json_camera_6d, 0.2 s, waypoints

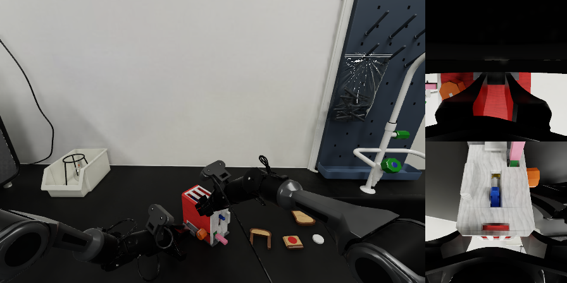R -12 183 621, -53 40 74, -70 28 -66, 74. L -91 279 633, 66 6 75, -71 -28 65, 20. Camera 531, 0 -92 -39
{"right": {"position": [-0.012, 0.183, 0.621], "rotation": [0.472, 0.871, -0.133, -0.701, 0.280, -0.656], "gripper": 0.074}, "left": {"position": [-0.091, 0.279, 0.633], "rotation": [-0.247, 0.959, 0.139, -0.711, -0.277, 0.647], "gripper": 0.020}}

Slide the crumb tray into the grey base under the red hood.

{"right": {"position": [-0.012, 0.183, 0.621], "rotation": [0.471, 0.872, -0.132, -0.702, 0.280, -0.655], "gripper": 0.032}, "left": {"position": [-0.084, 0.275, 0.638], "rotation": [-0.244, 0.959, 0.141, -0.711, -0.276, 0.647], "gripper": 0.000}}
